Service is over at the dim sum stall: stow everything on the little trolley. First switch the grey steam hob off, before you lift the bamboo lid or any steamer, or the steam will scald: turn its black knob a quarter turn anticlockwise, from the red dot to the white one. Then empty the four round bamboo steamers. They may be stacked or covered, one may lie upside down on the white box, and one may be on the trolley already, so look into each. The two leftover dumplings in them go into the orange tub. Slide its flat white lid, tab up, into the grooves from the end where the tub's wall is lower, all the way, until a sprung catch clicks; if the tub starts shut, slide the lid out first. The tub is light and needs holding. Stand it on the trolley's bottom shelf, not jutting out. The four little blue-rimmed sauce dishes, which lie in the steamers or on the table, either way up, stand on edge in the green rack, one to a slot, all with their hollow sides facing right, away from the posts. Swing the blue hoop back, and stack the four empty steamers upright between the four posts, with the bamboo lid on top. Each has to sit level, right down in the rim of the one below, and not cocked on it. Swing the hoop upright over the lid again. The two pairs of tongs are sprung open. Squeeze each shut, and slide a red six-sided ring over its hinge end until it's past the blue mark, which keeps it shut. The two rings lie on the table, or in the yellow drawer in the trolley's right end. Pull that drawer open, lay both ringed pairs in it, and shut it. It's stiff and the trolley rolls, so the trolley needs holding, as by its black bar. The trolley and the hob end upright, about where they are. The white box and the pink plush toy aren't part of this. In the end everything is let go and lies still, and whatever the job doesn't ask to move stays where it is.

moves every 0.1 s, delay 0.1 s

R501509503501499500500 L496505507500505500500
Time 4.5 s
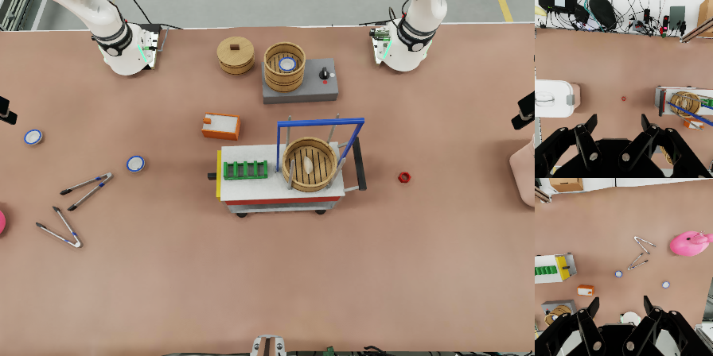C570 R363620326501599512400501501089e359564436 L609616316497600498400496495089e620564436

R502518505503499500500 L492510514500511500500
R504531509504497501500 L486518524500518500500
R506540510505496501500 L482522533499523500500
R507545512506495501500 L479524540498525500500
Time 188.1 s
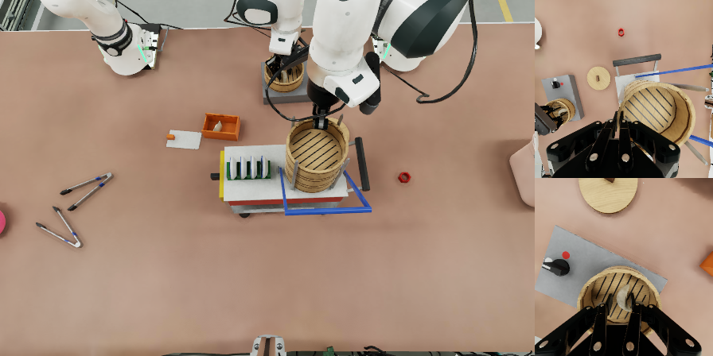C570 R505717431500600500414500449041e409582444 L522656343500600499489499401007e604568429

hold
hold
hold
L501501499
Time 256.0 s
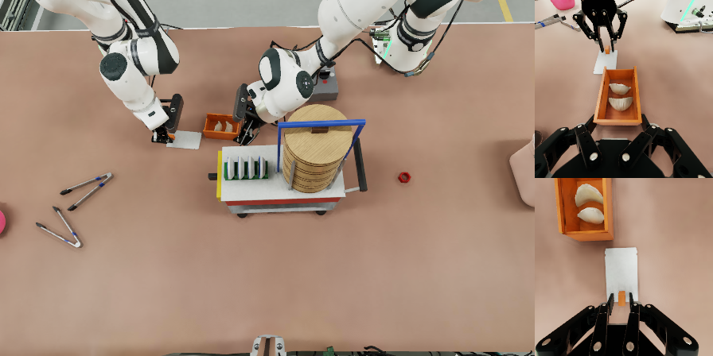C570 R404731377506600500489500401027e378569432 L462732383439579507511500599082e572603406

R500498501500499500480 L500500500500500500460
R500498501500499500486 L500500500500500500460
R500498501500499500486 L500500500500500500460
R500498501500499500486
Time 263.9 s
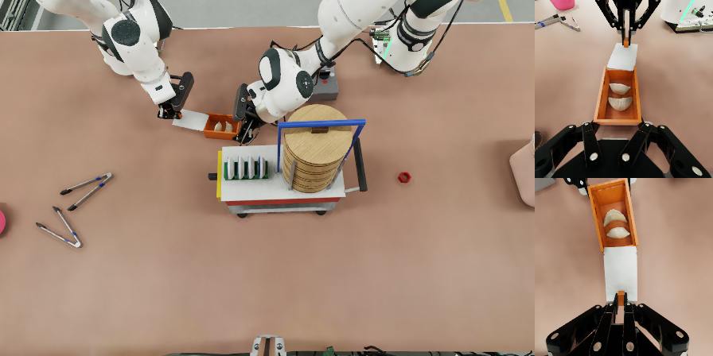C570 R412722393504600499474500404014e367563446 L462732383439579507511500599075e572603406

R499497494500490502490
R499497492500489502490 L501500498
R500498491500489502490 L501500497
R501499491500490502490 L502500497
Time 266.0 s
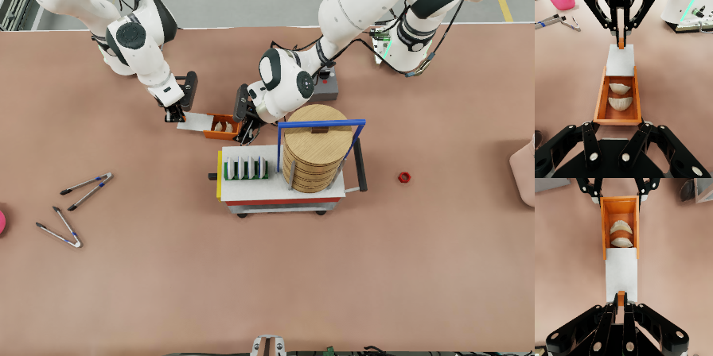C570 R417720389504600499490499401014e369563444 L462732383439579507511500599075e572603405

R496502501
R495500501
R496499501
R496499501
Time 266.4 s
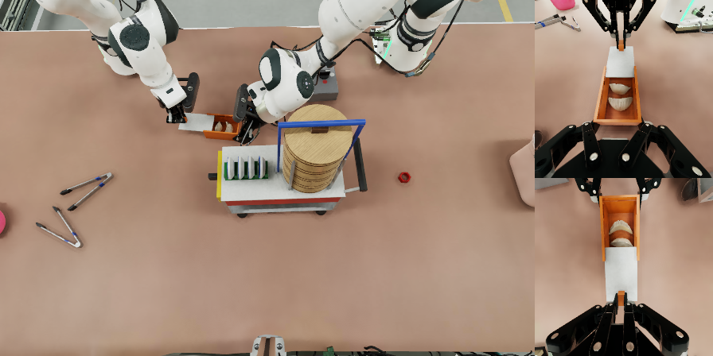C570 R417721389503600499490499401014e371564443 L462732383439579507511500599075e572603405

R496499501
R496499501
R496499500
R496499500
R496499500
R497499500
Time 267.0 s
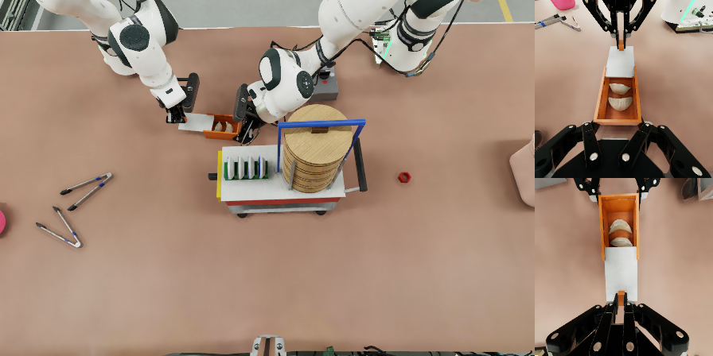C570 R417721389502600499489500401014e370564443 L462732383439579507511500599075e572603405

R498498500
R500498500
R501498500
R501498500
R501498500
R501498500
R501498500
R501498500
R501498500
R509498499
R517498498
R527498497499499501490
R537498495
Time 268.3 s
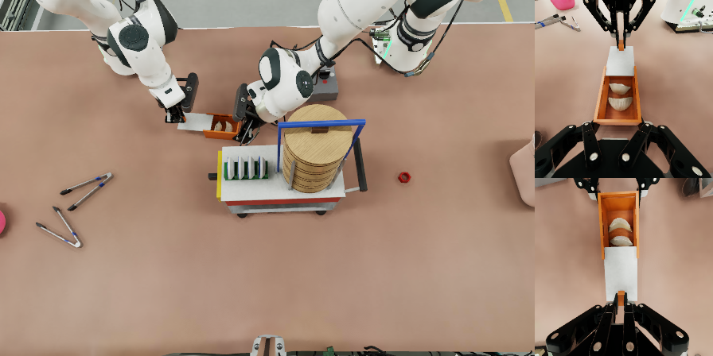C570 R416721389502600499489500401014e370564444 L462732383439579507511500599075e572603406

R544500495
R546502494501500502490
R537506495501500503490
R535509495502500503490
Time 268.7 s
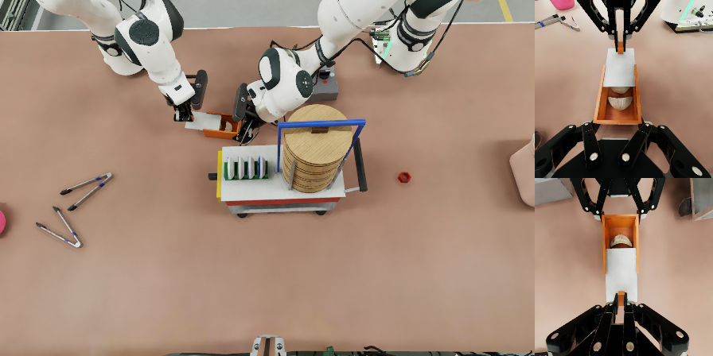C570 R425718388503600498490498401014e372564444 L462732383439579507511500599075e572603406

R532511495502501503490
R529511496502501503490
R528511496501501503490
R526511497501501503490
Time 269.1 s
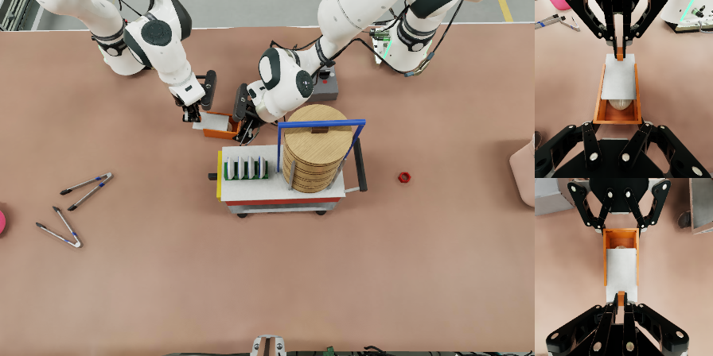C570 R431718387502600498491498400014e375565442 L462732383439579507511500599075e572603406

R522511497501501503490
R521511498502501502490
R520511498502501502490
R519511498502502502490
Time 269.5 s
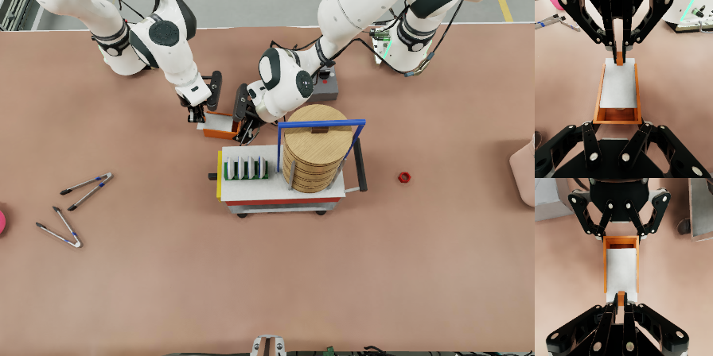C570 R435718387501600498491498400014e377565441 L462732383439579507511500599075e572603406

R519511498502502502490
R520511499502502502490
R518511499502502502490
R516511499
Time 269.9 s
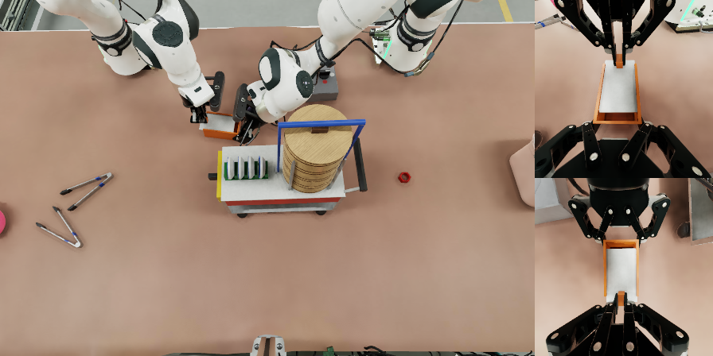C570 R437718386501600498491498400014e378566441 L462732383439579507511500599075e572603406

R514511500
R513511500
R512511500
R511511500
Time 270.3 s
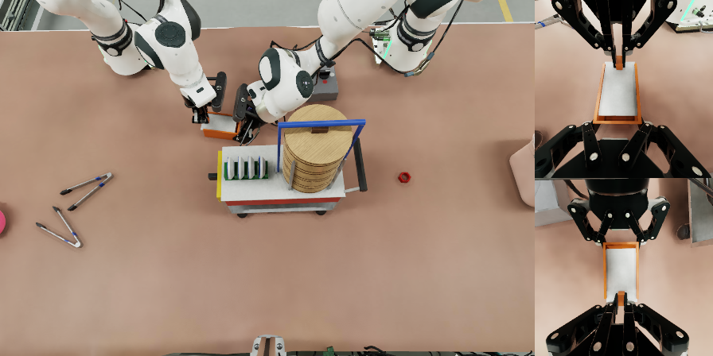C570 R438718386501600498491498400014e379566440 L462732383439579507511500599075e572603406

R508510501
R505508501
R502506502
R503502502
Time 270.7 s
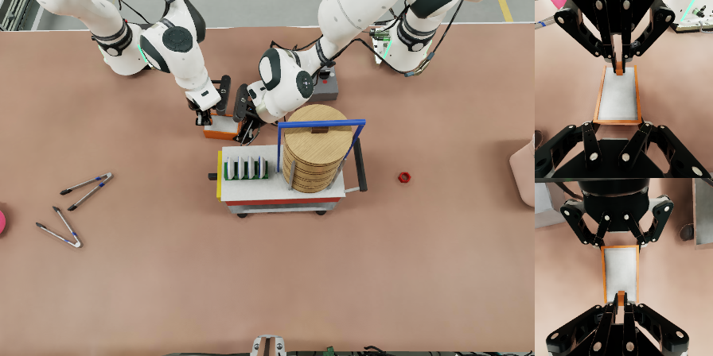C570 R439721386499600500490499401014e382568439 L462732383439579507511500599075e572603406

R504500502
R504500502
R504500502
R504500502
R504500502
R504500502
R504500502
R504500502
R504500502
R504500502499500499522
R504500502499500499522
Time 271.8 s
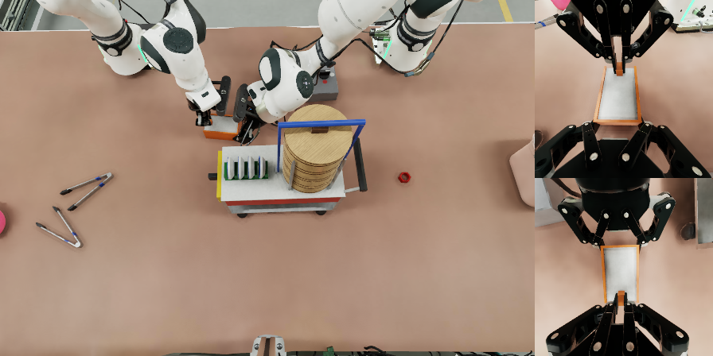C570 R439721386498600500489500401014e382568438 L462732383439579507511500599075e572603406

R504500502499500499522
R502500501500500499513
R496499498
R493498497
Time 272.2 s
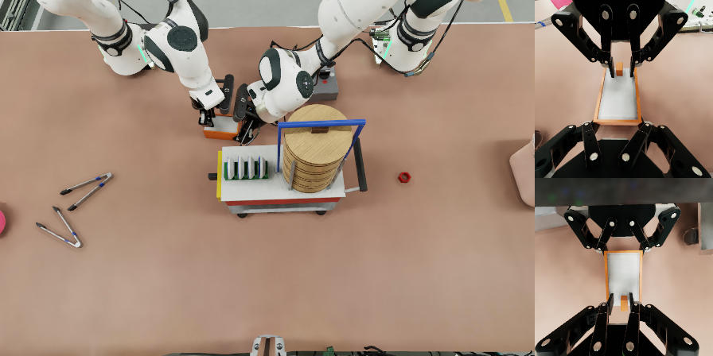C570 R442721387499600499490499400036e383568438 L462732383439579507511500599075e572603406

R493498497
R494498497
R494498498
R496498500
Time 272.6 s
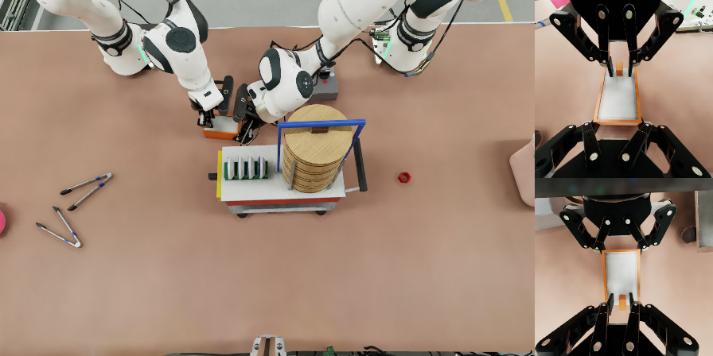C570 R441722386499600499489499401036e383568438 L462732383439579507511500599075e572603406

R497498501
R498498502
R494491503
R490483503
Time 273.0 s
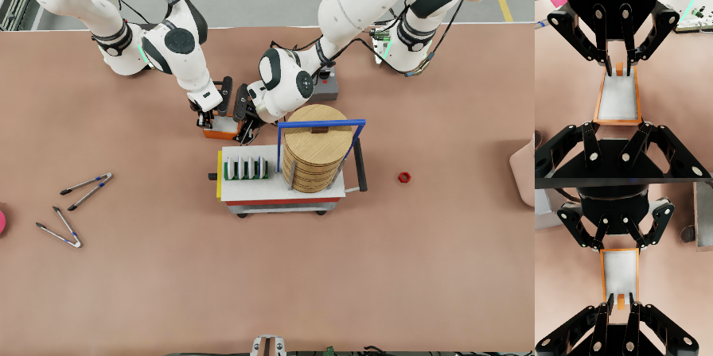C570 R441722386499600500489499401036e383568438 L462732383439579507511500599075e572603406

R485471500
R482461497500499498500
R484458490500499497500
R487459485500499495500
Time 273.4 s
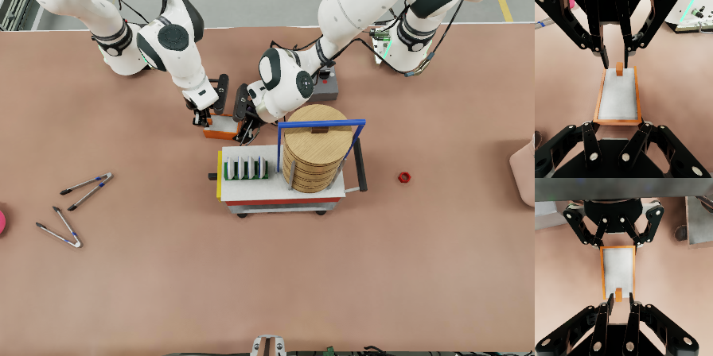C570 R438716384500600499490500401036e379566440 L462732383439579507511500599075e572603406

R494466479500498494500
R499473475500498494500
R503479471500498494500 L501490499
R508481466500498494500 L501481499
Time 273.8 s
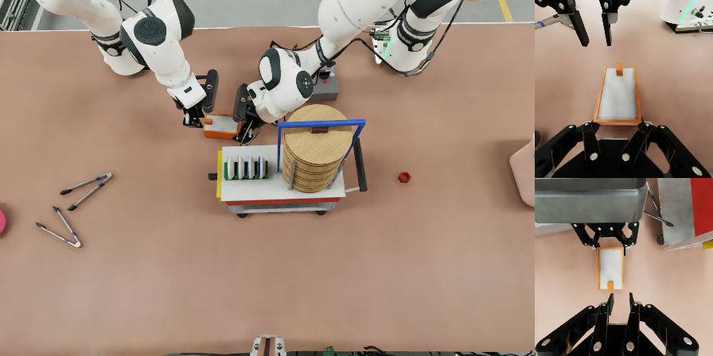C570 R436707377507600499492499400036e372564444 L462732383439579507511500599075e572602406

R510481464501498494500 L505466500502496498490
R511482464501498494500 L510454501505492496490
R510487469501498496500 L513453502505492495490
R511489467501498496500 L520452503506488493490
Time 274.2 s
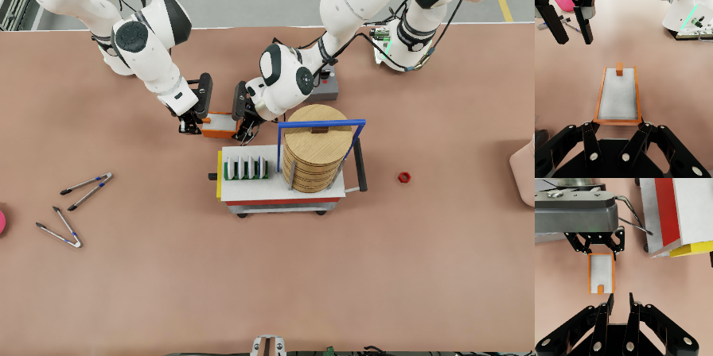C570 R437701368515599498493499400036e371564443 L461726382439579507507497600075e572598409

R513490464501498496500 L525454504508484491490
R514489459501497495500 L527461505509480489490
R515489455501497494500 L527466505509479488490
R515489453501497494500 L523473506507478487490
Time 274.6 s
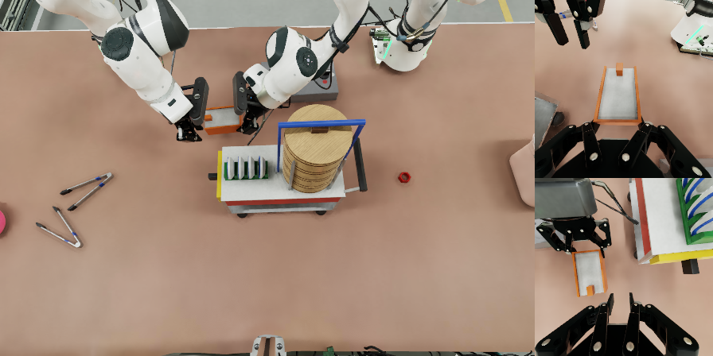C570 R440696359522598498496499400036e371564441 L466715383445583505491488599075e574586421

R515489453502497494500 L519479507506477486490
R515489453502498494500 L515485507504476486490
R516489453502498494500 L512489506502476487490
R516489453501497494500 L511491505499476488490
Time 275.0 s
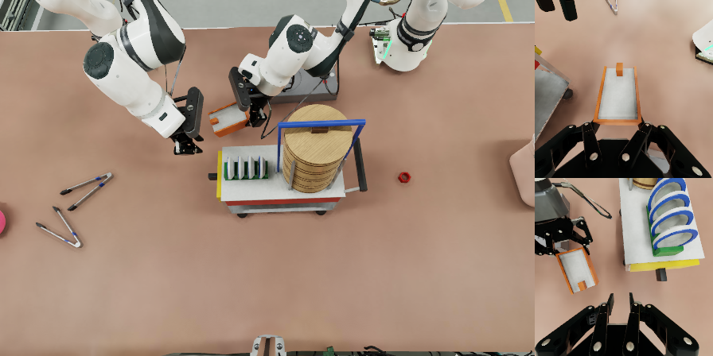C570 R442691347530595499498499400036e374566436 L471711385457590499466485593075e574580433

R516489454501497494500 L510493504497475490490
R516489454501497494500 L510493502495475492490
R516489455502497493500 L509493502493474493490
R514491460502497494500 L508494500491475494490
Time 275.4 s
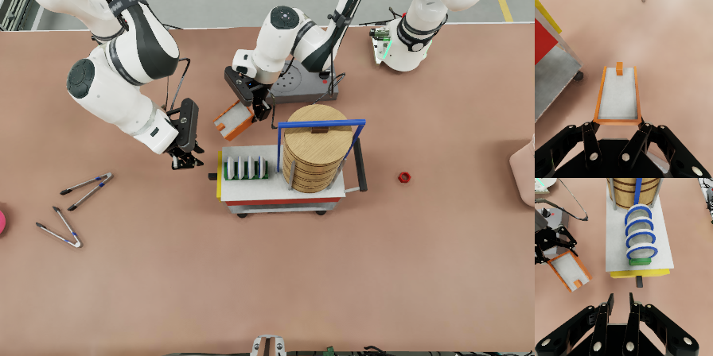C570 R445686335537593499500499400036e376568431 L475711387470595488442492581075e570580445

R513494464502498495500 L506496498490475495490
R511499475502498498500 L504498496488475497490
R510502485 L503499494486476498490
R509504492 L503499490485476499490
